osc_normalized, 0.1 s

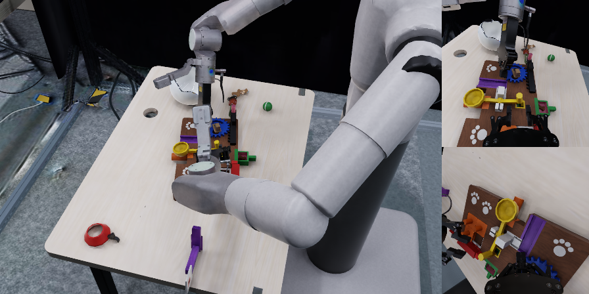R 446 -61 67, -9 52 -85, 52 -70 -48, 0. L 385 46 99, 14 -86 -49, -95 -25 17, 27. Camera 167 853 984, 17 -67 -72, -97 -24 0

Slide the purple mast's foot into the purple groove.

[0.000, 0.000, 0.000, 0.000, 0.000, 0.000, 1.00, -0.026, 0.076, 0.024, 0.029, -0.010, 0.100, 0.23]
